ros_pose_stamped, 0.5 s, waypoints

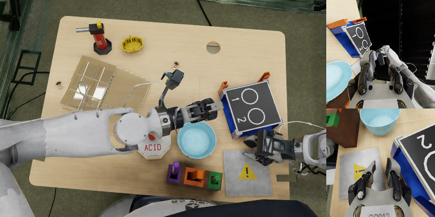R 318 -190 24, 4 83 -55, 99 -10 -8, 28. L 393 -72 202, 39 -90 -20, -10 -25 96, 31. Camera 125 50 1030, 29 2 -96, 8 -100 0
right_pose: {position: {x: 0.3182, y: -0.1900, z: 0.0239}, orientation: {x: -0.667, y: -0.575, z: -0.325, w: 0.343}}
right_gripper: {position: 0.0276}
left_pose: {position: {x: 0.3925, y: -0.0718, z: 0.2015}, orientation: {x: 0.769, y: 0.085, z: 0.189, w: 0.605}}
left_gripper: {position: 0.0313}

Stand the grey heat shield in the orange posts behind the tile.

right_pose: {position: {x: 0.2773, y: -0.1893, z: 0.0230}, orientation: {x: -0.668, y: -0.577, z: -0.321, w: 0.345}}
right_gripper: {position: 0.0284}
left_pose: {position: {x: 0.3928, y: -0.0717, z: 0.2013}, orientation: {x: 0.769, y: 0.085, z: 0.189, w: 0.605}}
left_gripper: {position: 0.0321}
